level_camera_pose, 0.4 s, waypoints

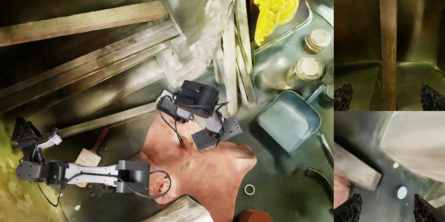R 57 1390 403, 2 77 64, 48 -57 67, 54. L -467 985 198, -35 -2 94, -4 100 1, 69. Camera 1513, 0 97 23, 100 0 0
R514848351502577564548443567054 L383746299465498594496600501069

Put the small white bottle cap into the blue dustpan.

R533858352524582553591463517052 L383748299464499593499600500070
